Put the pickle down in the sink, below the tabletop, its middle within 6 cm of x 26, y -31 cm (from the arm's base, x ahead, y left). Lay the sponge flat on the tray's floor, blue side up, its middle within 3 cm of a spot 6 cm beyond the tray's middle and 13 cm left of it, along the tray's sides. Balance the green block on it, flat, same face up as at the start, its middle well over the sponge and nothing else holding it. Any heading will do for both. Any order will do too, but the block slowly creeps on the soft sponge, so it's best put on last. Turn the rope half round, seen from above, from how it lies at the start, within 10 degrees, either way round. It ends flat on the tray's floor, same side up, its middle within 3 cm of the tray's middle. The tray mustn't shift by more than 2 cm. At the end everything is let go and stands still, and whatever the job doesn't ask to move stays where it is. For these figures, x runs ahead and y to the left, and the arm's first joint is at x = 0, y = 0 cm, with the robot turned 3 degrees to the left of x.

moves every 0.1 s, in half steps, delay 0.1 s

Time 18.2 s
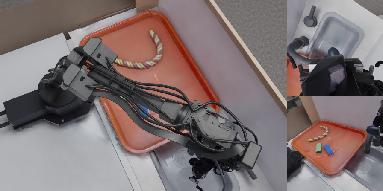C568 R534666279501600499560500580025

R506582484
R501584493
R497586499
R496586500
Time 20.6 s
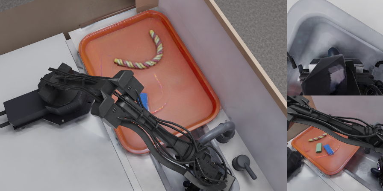C568 R537716275501600499560500580025

R496522500501502502514
R496516500501502502512
R496512502501500502509
R496510500
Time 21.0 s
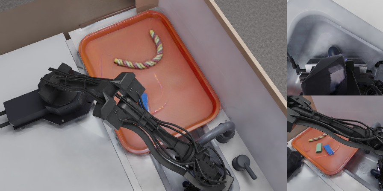C568 R537718275500600499560500580035

R496510500
R497508499
R499504498
hold
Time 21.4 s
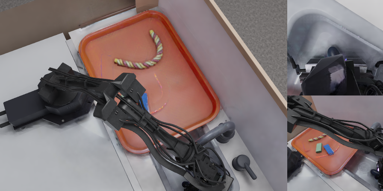C568 R536719275500600500560501580035

hold
R503482497
R507462497
R506424498
R503394497
R508368494498500494500
